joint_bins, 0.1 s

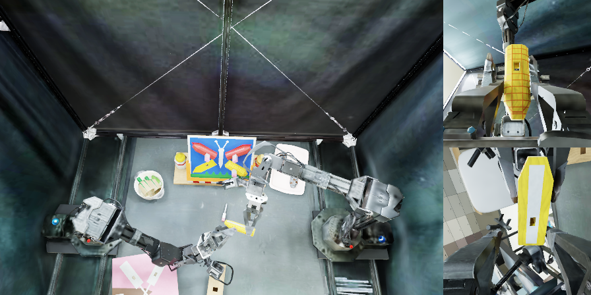R joints -25 0 7 60 92 -6, -40 -91 303, -83 25 -49, 44 -23 -87, 51. L joints -20 19 29 142 82 -45, -34 -46 282, 34 -85 41, 45 -24 -86, 32. Camera -217 18 1244, 43 -2 -90, 2 -100 3

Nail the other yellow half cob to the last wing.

123 128 124 128 134 128 141 123 126 129 125 129 131 0
